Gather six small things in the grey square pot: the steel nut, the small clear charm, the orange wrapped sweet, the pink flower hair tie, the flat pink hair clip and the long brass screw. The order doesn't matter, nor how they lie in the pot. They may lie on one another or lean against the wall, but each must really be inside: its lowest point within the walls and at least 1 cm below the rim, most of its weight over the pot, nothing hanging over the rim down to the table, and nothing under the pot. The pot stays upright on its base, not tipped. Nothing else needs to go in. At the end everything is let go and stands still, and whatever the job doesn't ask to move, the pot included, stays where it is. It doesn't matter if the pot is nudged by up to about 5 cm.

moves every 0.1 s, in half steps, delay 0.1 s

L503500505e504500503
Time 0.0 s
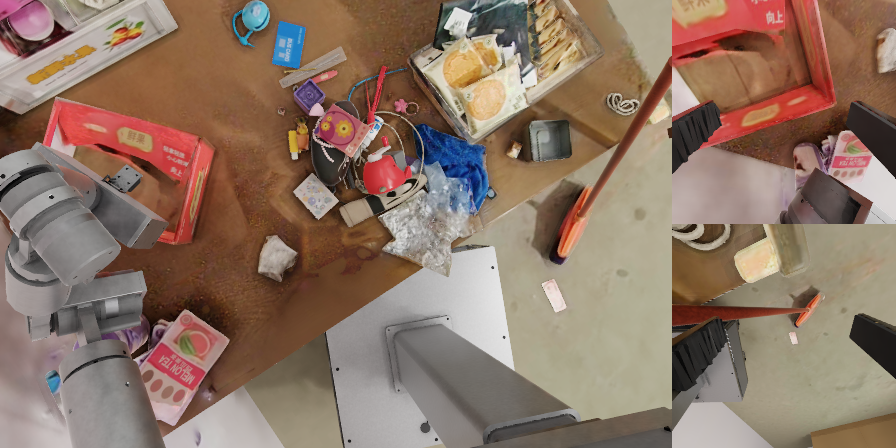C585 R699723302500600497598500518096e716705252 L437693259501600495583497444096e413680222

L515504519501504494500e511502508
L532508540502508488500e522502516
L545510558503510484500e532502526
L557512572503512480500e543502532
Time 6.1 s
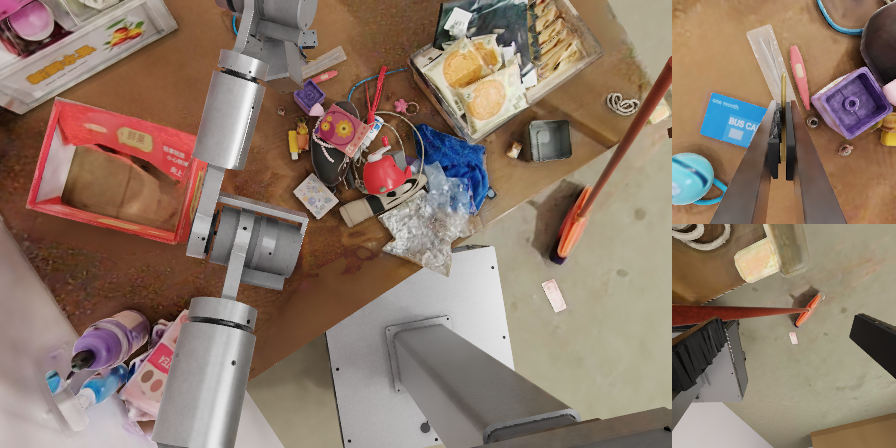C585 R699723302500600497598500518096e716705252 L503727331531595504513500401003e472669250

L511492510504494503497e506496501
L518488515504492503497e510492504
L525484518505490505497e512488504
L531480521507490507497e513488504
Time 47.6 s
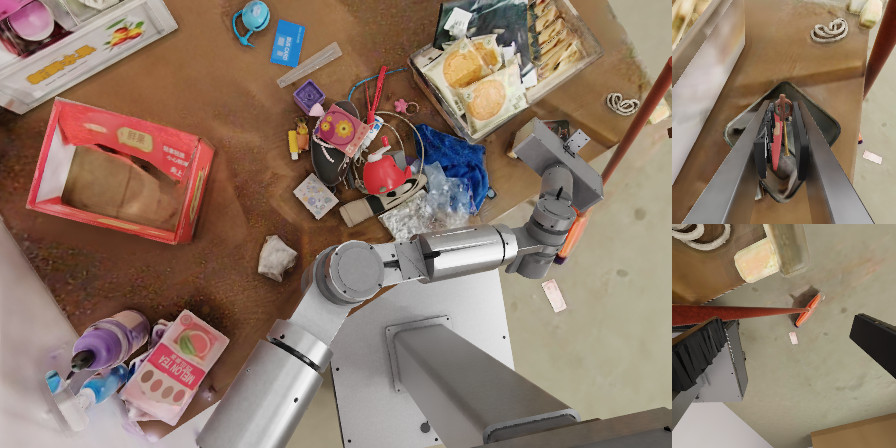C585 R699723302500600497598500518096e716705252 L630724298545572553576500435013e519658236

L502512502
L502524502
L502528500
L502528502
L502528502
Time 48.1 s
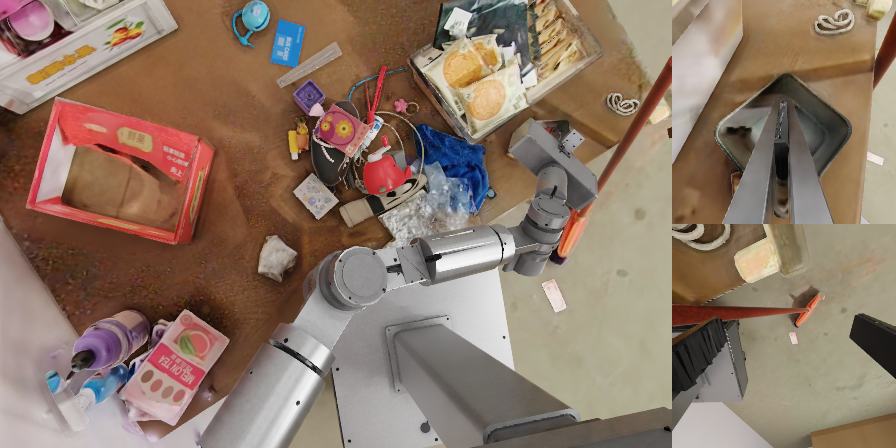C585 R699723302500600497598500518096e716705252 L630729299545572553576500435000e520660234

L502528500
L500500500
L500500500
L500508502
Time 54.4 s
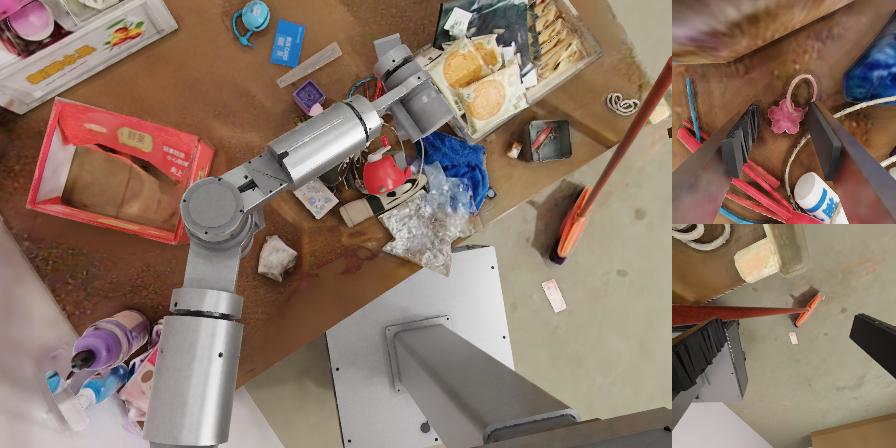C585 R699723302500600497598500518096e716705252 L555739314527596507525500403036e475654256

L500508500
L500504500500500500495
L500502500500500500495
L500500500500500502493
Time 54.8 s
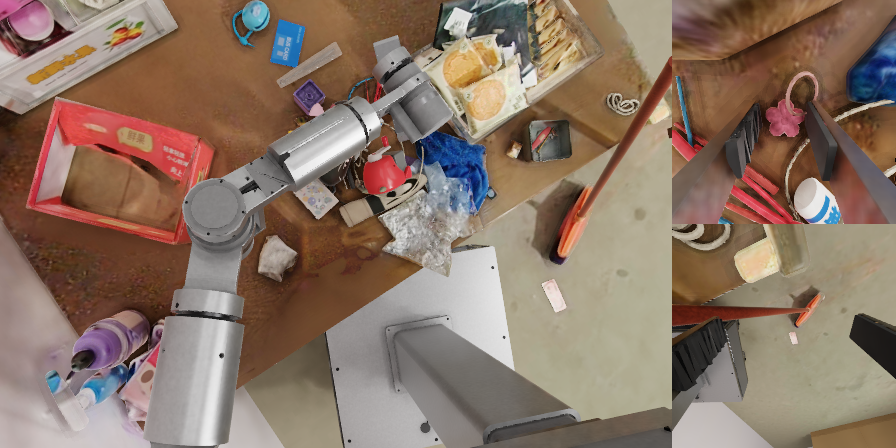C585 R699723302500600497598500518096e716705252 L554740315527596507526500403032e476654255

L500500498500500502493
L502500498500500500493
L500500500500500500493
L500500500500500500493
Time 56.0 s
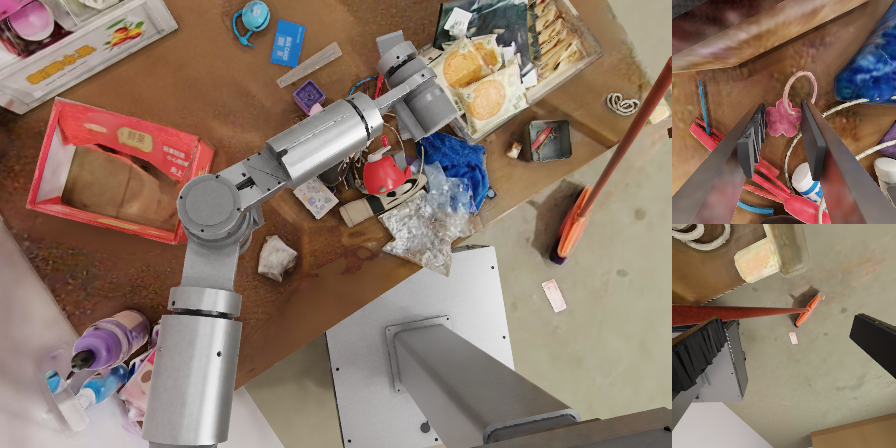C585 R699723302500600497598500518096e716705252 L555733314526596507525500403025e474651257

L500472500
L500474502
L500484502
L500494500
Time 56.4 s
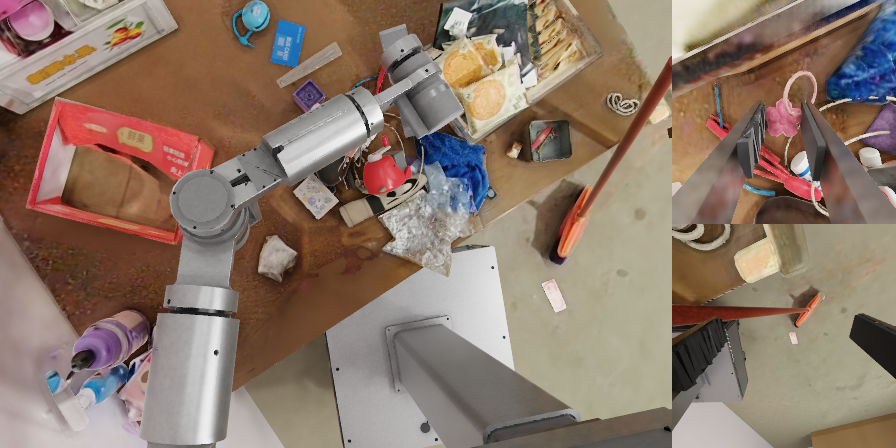C585 R699723302500600497598500518096e716705252 L555728314526596507525500403025e473649258

hold
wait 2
L503498496e500500500
L511496486e500500500
L519494471502498502500e502500500
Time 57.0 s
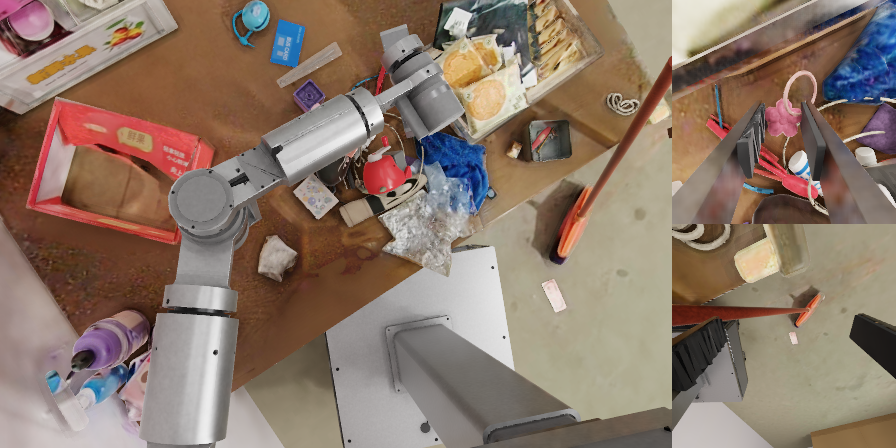C585 R699723302500600497598500518096e716705252 L556727313526596507526500403025e473648258

L525492458501496504500e502502498
L531488446503496505500e504502499
L537482439506496503500e502502498
L538480431506496501500e502502498
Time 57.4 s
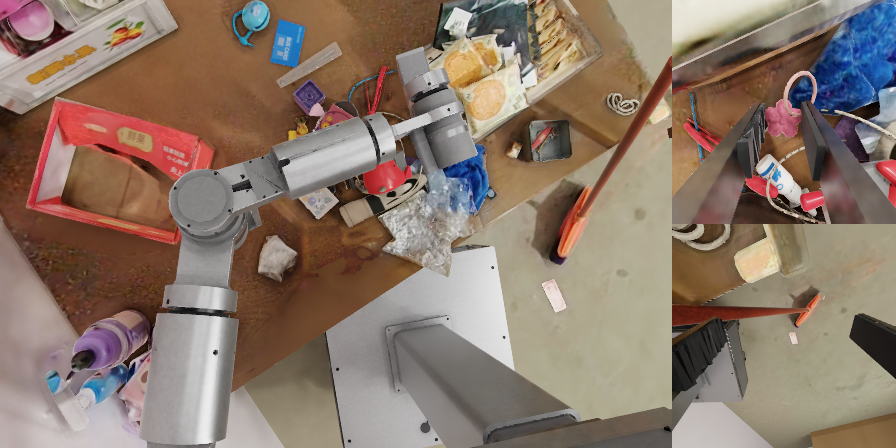C585 R699723302500600497598500518096e716705252 L563724302523597511529504404025e473649258

L536478429508494501500e502502498
L534474429508492499500e502502498
L534472429509494495500e500502500
L530472432509494493500e498502500
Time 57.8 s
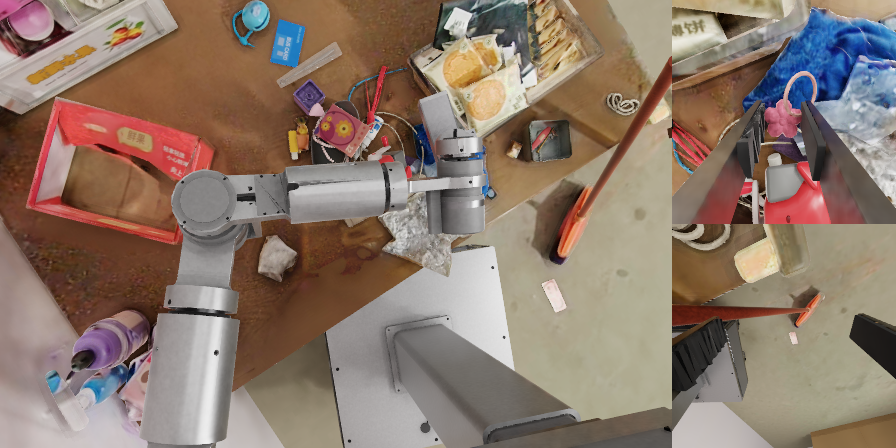C585 R699723302500600497598500518096e716705252 L570718286523595519535510407025e474649257

L522474439507494493500e498504500
L519478448505496493500e500502500
L515484462503496492500e500502500
L508490479e500502500
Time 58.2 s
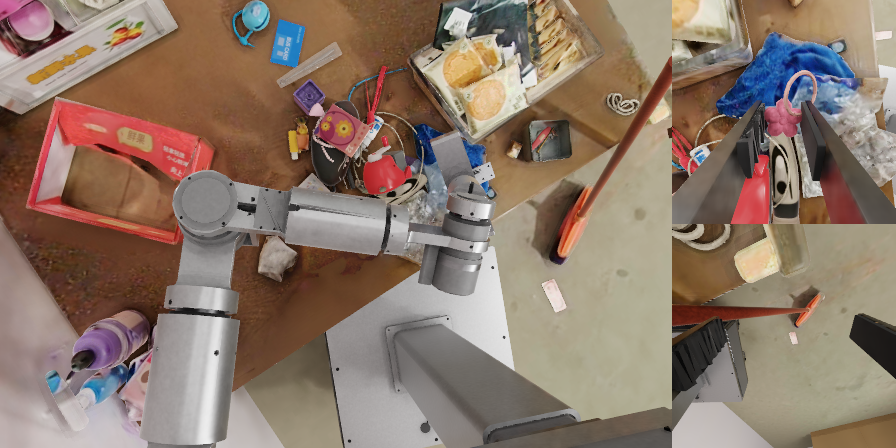C585 R699723302500600497598500518096e716705252 L575713275528593524540512409025e474649257

L501496492e500500500
hold
hold
hold
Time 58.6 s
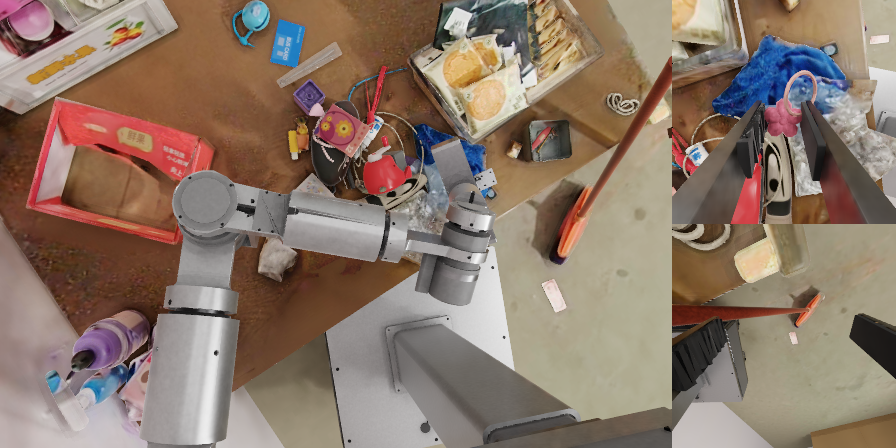C585 R699723302500600497598500518096e716705252 L575713274528593524540512409025e475650257

hold
L510506504500498498500e506502499
L534518514501490494500e527502496
L564530529502480490500e552502491
L587538539504474488500e573504486
L602542545507472485500e589504478
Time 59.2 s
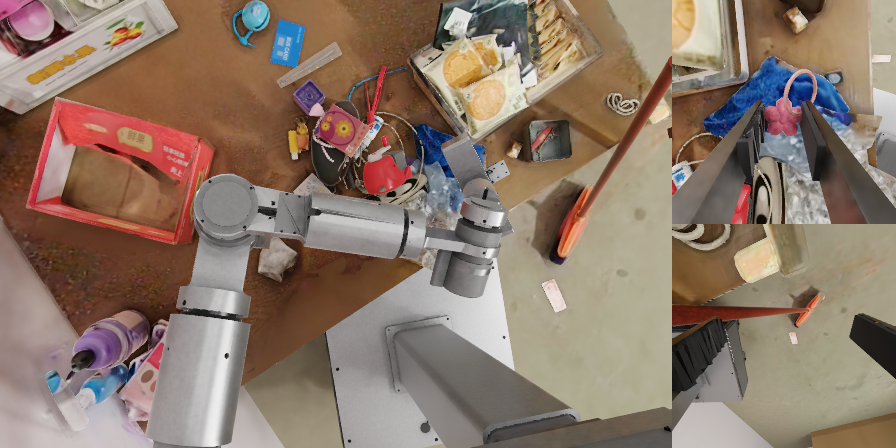C585 R699723302500600497598500518096e716705252 L588719280531590530553510416025e484650255

L613536549510472479500e594502471
L615526550512474478500e595500465
L612512545512478476500e592500461
L603498538512482478500e582500459
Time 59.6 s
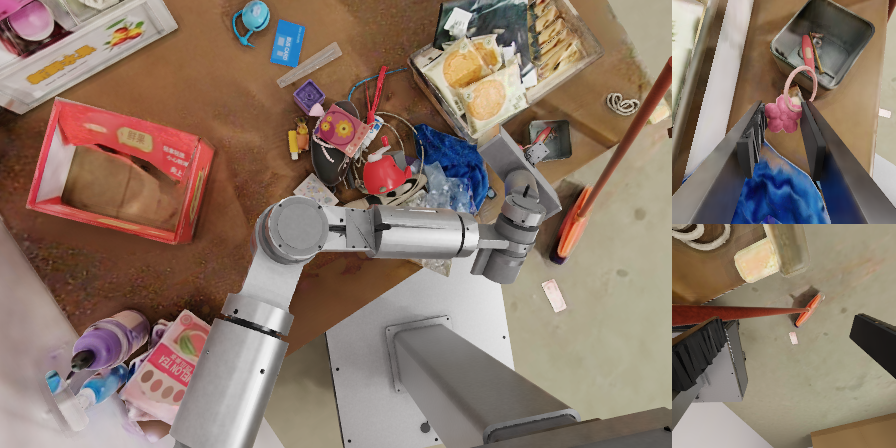C585 R699723302500600497598500518096e716705252 L613724292539581544571504430025e503650248

L586490529512486480500e571498461
L566484519511492484500e550496470
L539488511506498491500e529498483
L513496504e511500494
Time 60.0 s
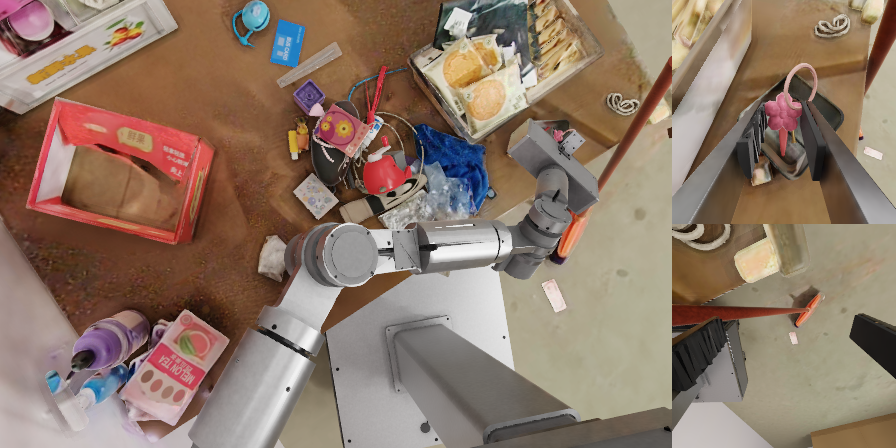C585 R699723302500600497598500518096e716705252 L628722297545572552576500435025e515650242

hold
hold
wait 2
L500512500
L502524502
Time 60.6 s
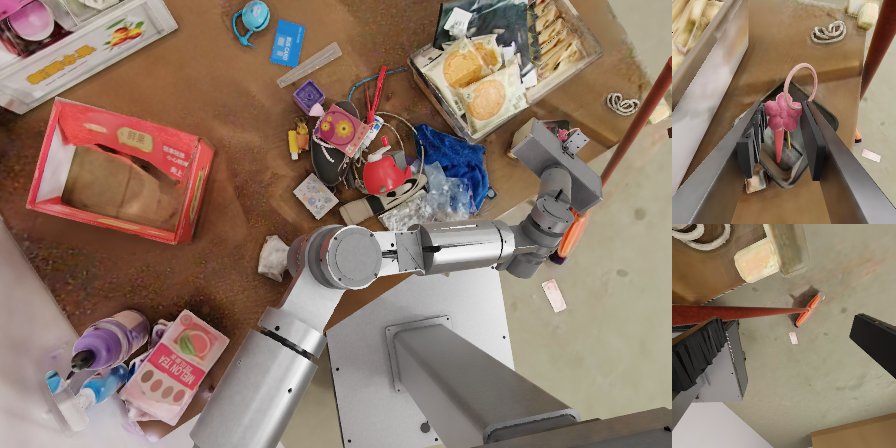C585 R699723302500600497598500518096e716705252 L628723297545572552576500435025e516651241

L502528502
L502528500
L502528500
L504526503
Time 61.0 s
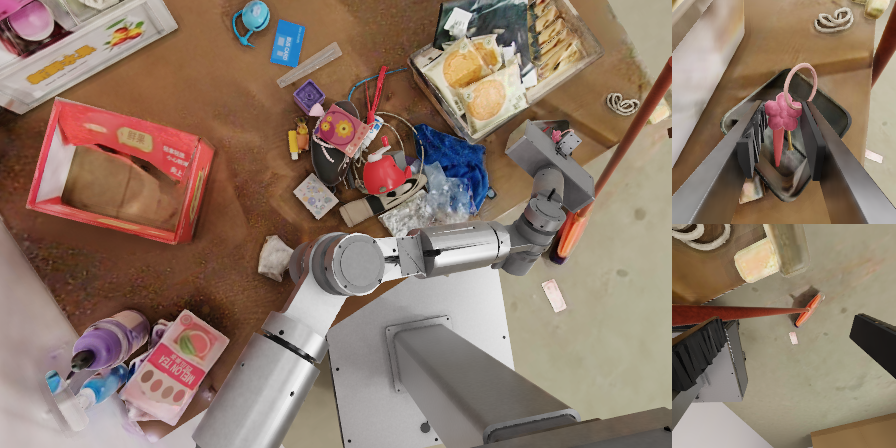C585 R699723302500600497598500518096e716705252 L629729297545572552576499435025e518654239

L504526503
L502520500
L500508500500500502514
L500502500500500502509
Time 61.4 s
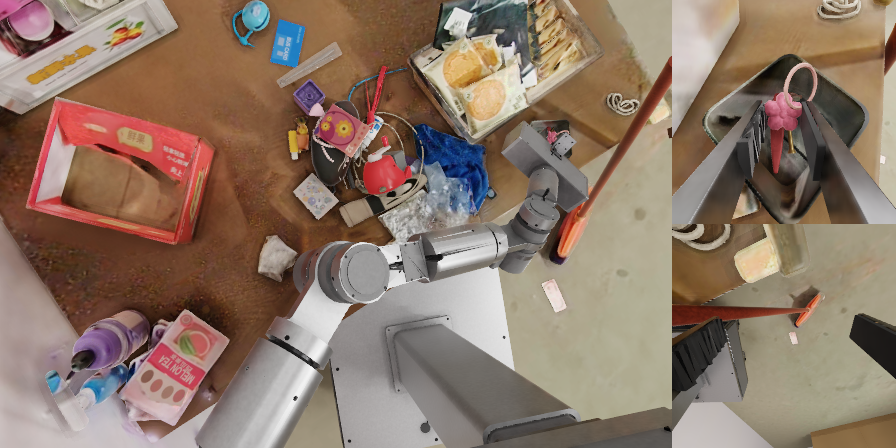C585 R699723302500600497598500518096e716705252 L629733298545572552576500435035e520656236

hold
hold
hold
L498488498
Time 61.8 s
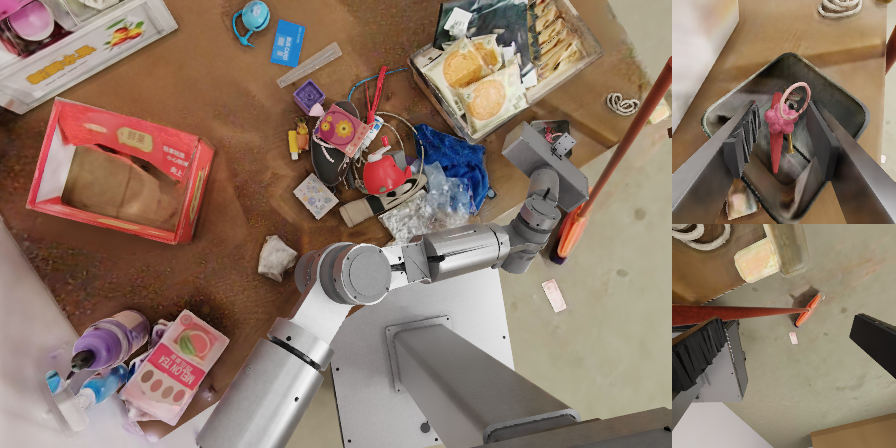C585 R699723302500600497598500518096e716705252 L629733298545572552576500435035e520655237

L497476495
L496472497
L496472497
L496472497
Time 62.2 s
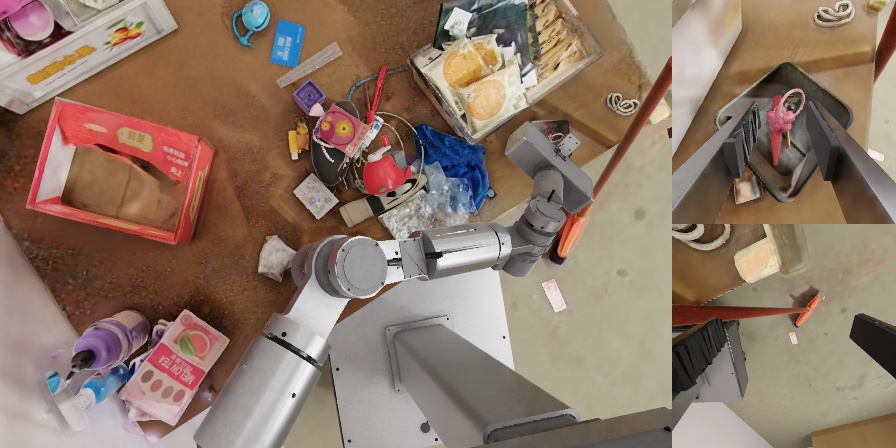C585 R699723302500600497598500518096e716705252 L629727296545573552576500435035e518653239

L496474497
L498474498
L498472498
L498482500
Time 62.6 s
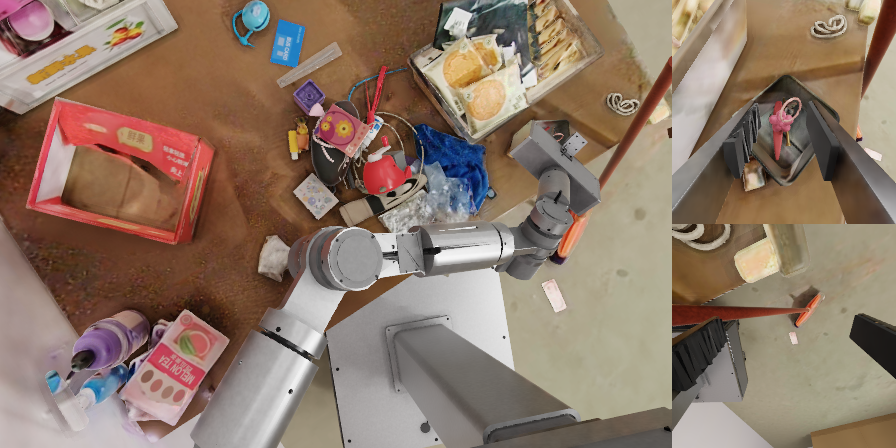C585 R699723302500600497598500518096e716705252 L628722296545572552576500435035e516650242

L500494502
L500500500
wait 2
L493504495498496500500e498500502
L475512480496486501500e495496505
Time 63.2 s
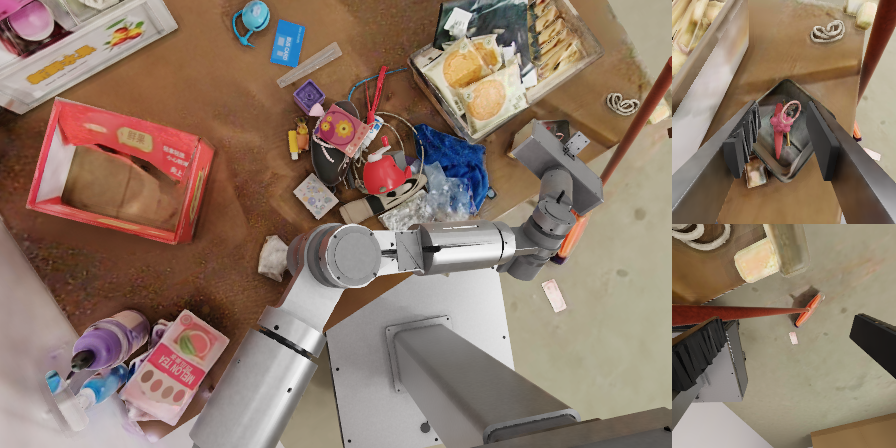C585 R699723302500600497598500518096e716705252 L627721295544573552577499436035e515649243

L453522466491476505500e493492507
L438526457489472506500e492488511
L434524459493470507500e492488511
L441516468495474505500e494490509
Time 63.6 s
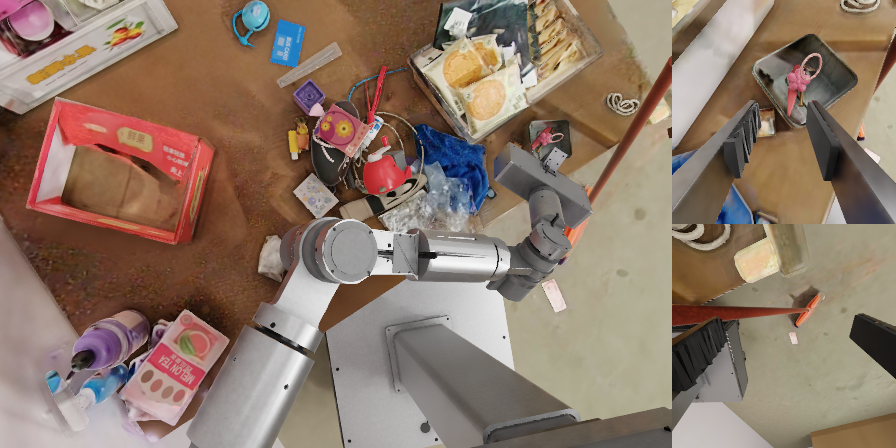C585 R699723302500600497598500518096e716705252 L614726287529578556589500454035e514647244

L463508480498486502500e493492507
L487504494e497498504
hold
hold
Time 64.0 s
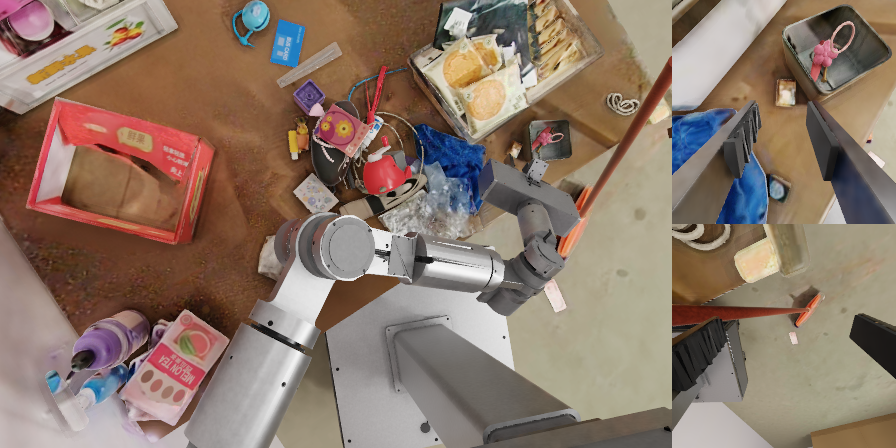C585 R699723302500600497598500518096e716705252 L610728284525579556592500460035e513646245

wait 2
L503508507
L504518513
L506522513
L506522515
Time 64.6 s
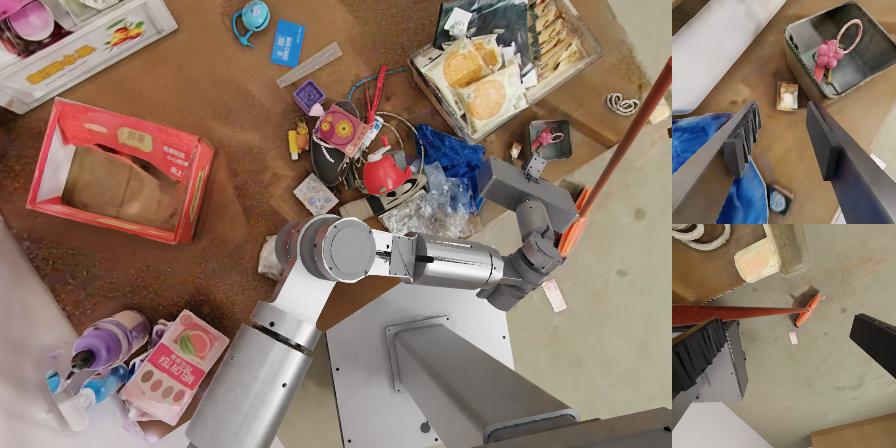C585 R699723302500600497598500518096e716705252 L610731287525579557592500460035e514648244

L506522515500502502500
L506522513
L506522513e502528486
L506518511500502500500e500526488
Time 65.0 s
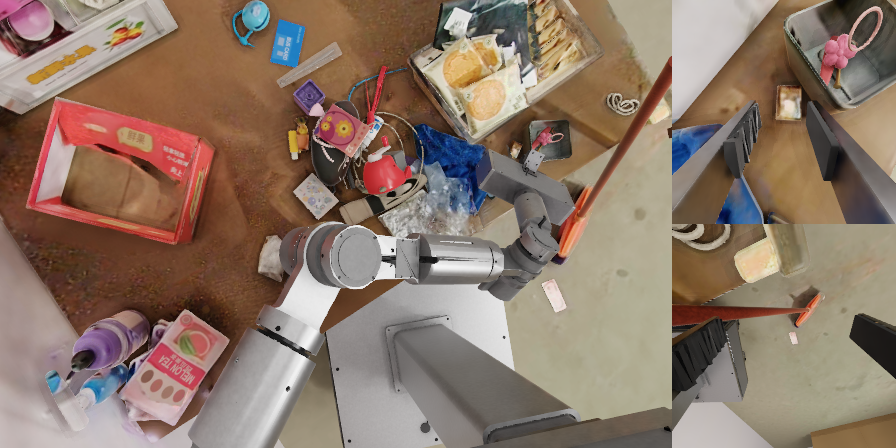C585 R699723302500600497598500518096e716705252 L611735290525579557591501459035e516651242

L505516507
L505512509
L503510507
L501508504
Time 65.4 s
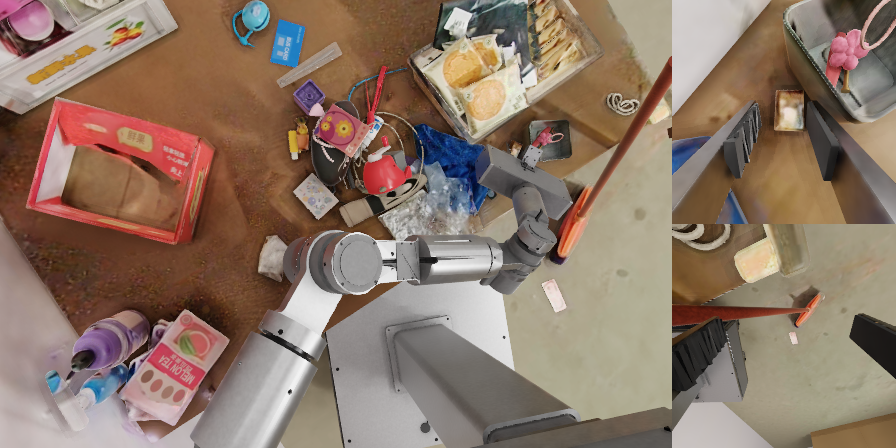C585 R699723302500600497598500518096e716705252 L612738292525579556591500459035e517654240

L502504502500500500478
L502502498500500500478
L500500498500502500490
L500500500500502500490
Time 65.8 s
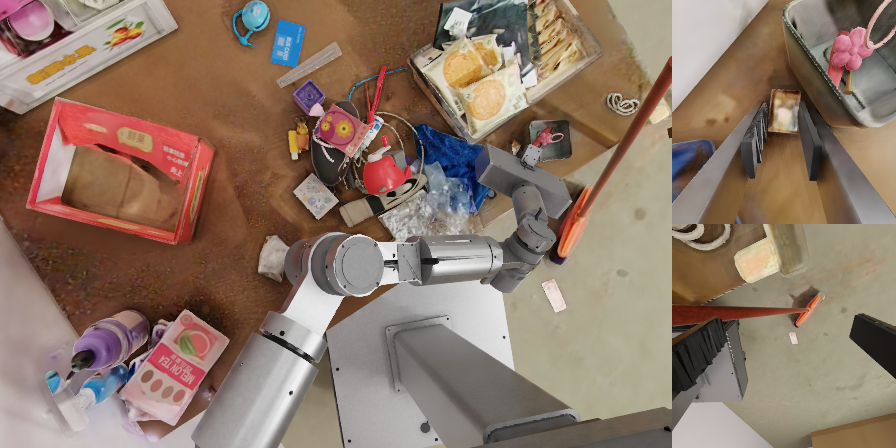C585 R699723302500600497598500518096e716705252 L613739292526579556591500459023e517654239

L500500500500500500490
L497490493
L494482487
L492478487
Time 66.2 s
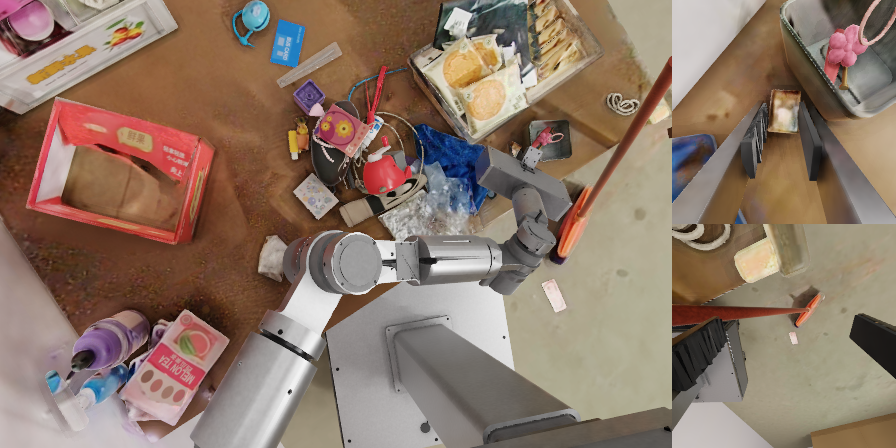C585 R699723302500600497598500518096e716705252 L612737291526579556591500458023e516654240

L494478485e485504508
L494478487e487506506
L495480483
L494478485
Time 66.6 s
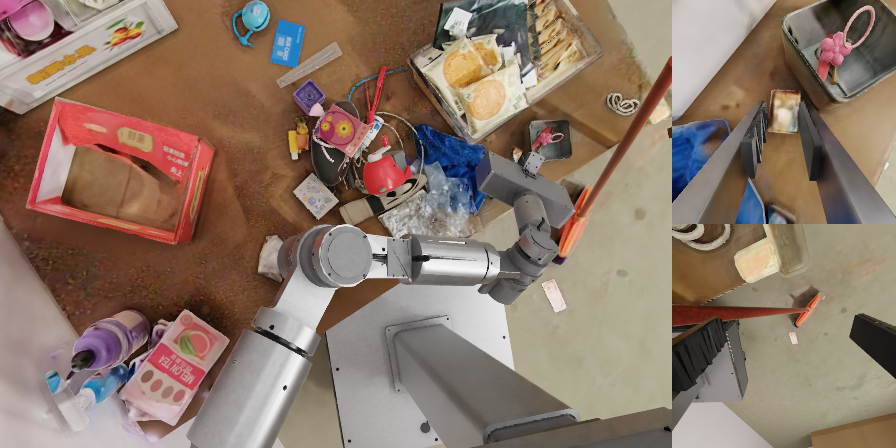C585 R699723302500600497598500518096e716705252 L611732287525579556591500459023e513653243

L492478487
L495486493
L500496498
hold
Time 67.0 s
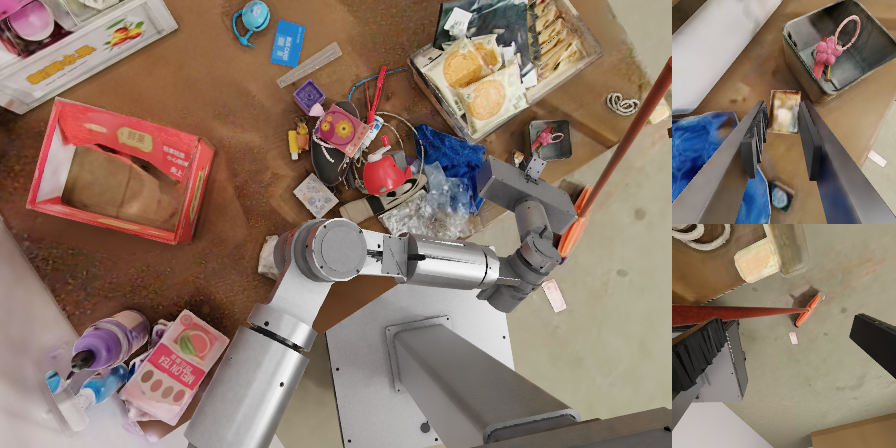C585 R699723302500600497598500518096e716705252 L610729285526579556591500458023e511651244

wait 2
L505488505500502500490
L509478508502506498490
L511476506502506498490
L507482505502504500490
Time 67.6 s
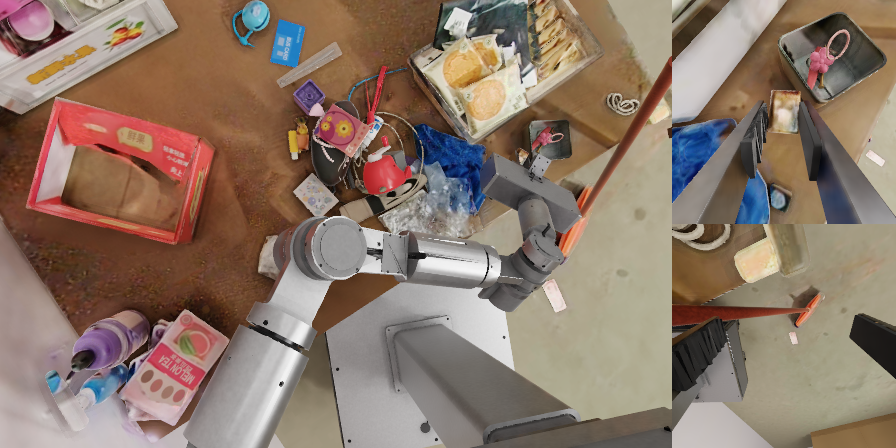C585 R699723302500600497598500518096e716705252 L611726286528578556590500456023e511650245

L515490509502508498490
L522494514502510498490
L520494515504508499490
L522494514504510499490
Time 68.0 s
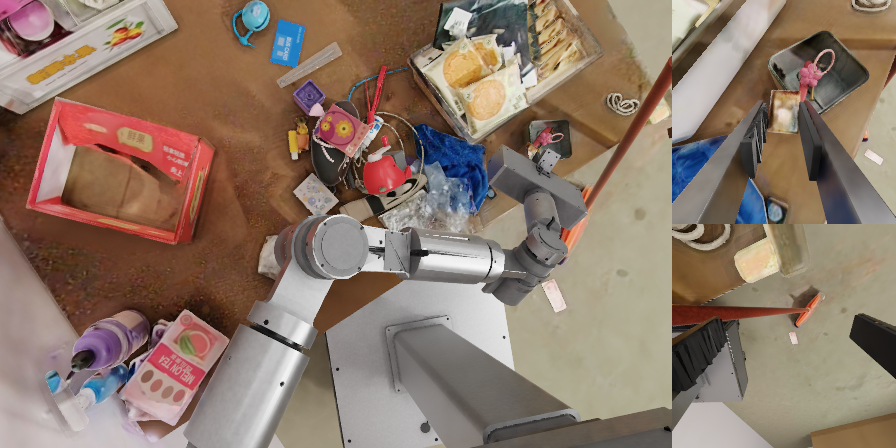C585 R699723302500600497598500518096e716705252 L615724289532577556587499451023e512649245

L522494514502510498490
L522494514502508498490e503510494
L522498514504510499490e506512491
L522504514502510498490
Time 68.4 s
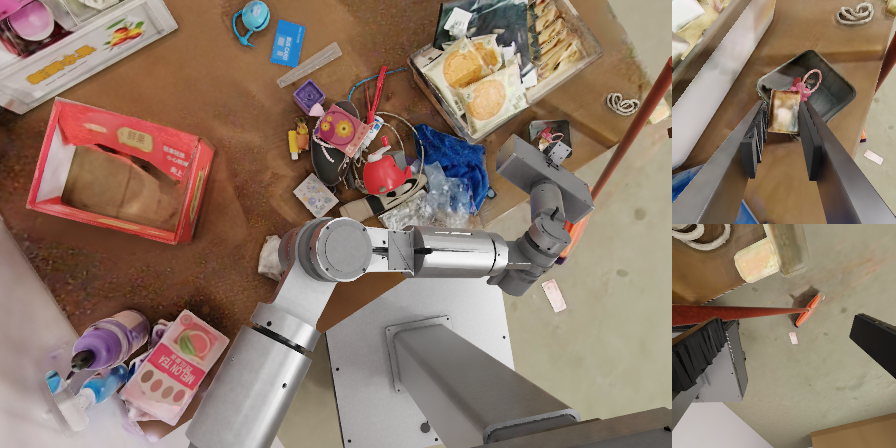C585 R699723302500600497598500518096e716705252 L620723292538575555583499444023e513649244

L522504514502508498490
L522502514504508499490
L522504514504510499490
L522504514502510498490
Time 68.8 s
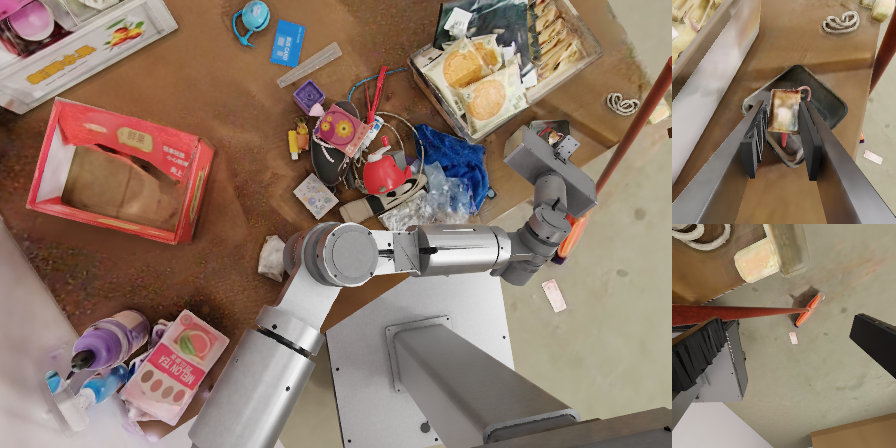C585 R699723302500600497598500518096e716705252 L625723295542573554579500438023e515650242

L513502508502506500490
L511508506
L515518509
L515520509500504500490
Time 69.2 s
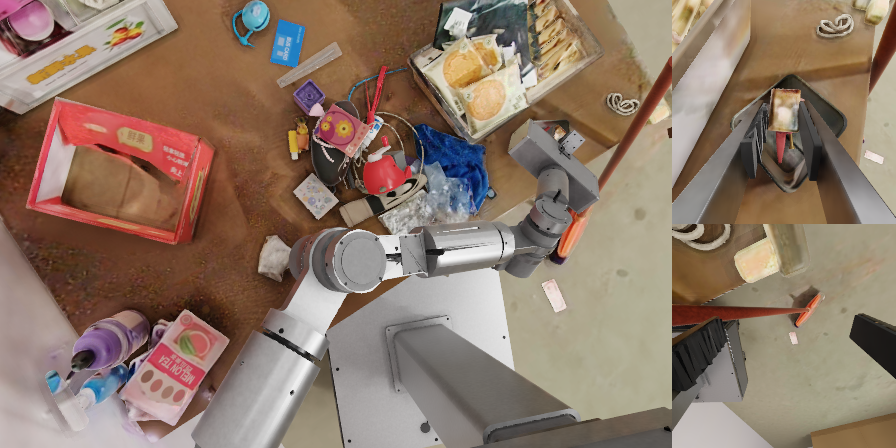C585 R699723302500600497598500518096e716705252 L629726298544572553577500436023e518651240

L511514506
L506518503
L506526501
L504528501
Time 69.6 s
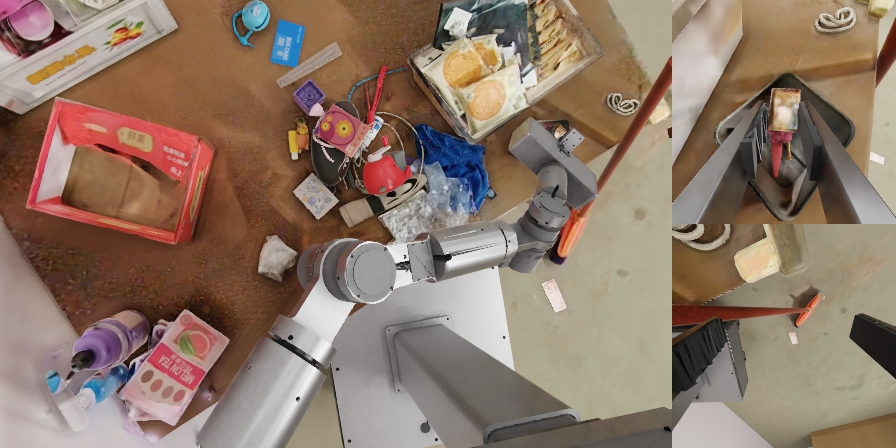C585 R699723302500600497598500518096e716705252 L631730299545572553576500435023e521653236

L504526501
L502514500500500500514
L500504498500500500510
hold
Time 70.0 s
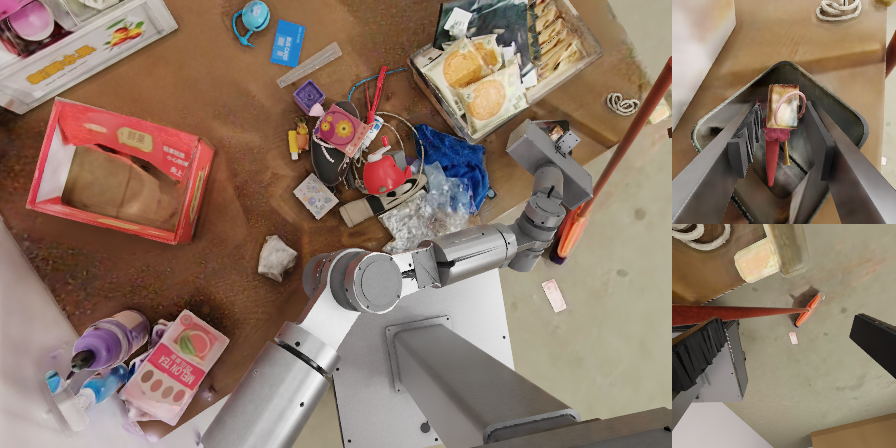C585 R699723302500600497598500518096e716705252 L631733299545572553576500435034e523655234

hold
hold
hold
L498488500
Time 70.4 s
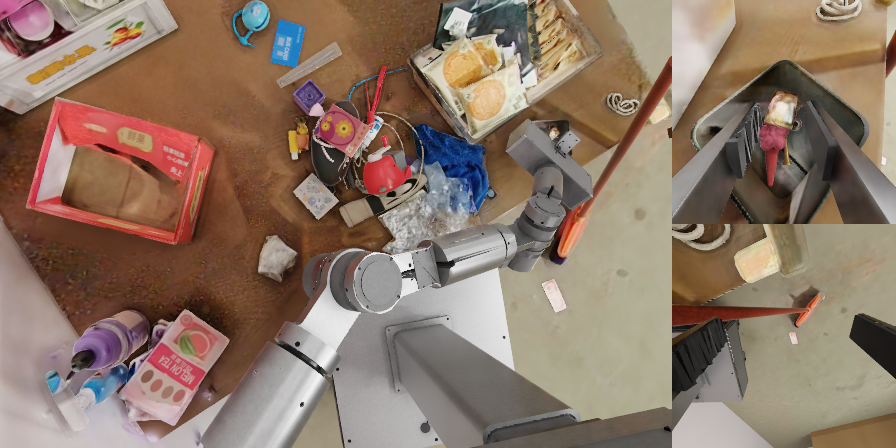C585 R699723302500600497598500518096e716705252 L631733299545572553576500435033e523655234

L496476497
L496472497
L496472497
L496472497
